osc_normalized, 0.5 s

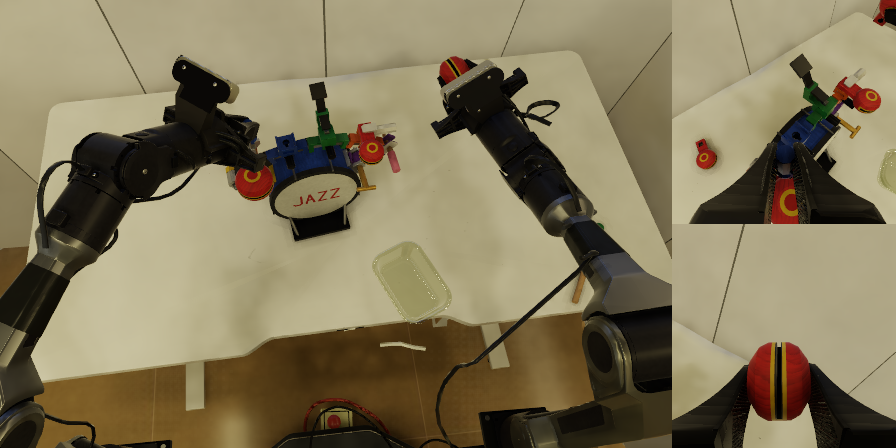R 509 -236 277, 95 22 -24, 31 -86 42, 39. L 407 80 318, 63 -46 -63, -60 -80 0, 12. Camera -7 -15 868, 43 -3 -90, -7 -100 -1

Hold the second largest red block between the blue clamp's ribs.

[-0.166, 0.323, 0.143, -0.333, -0.289, 0.381, 1.00, -0.002, -0.002, -0.003, 0.000, 0.000, 0.000, 1.00]
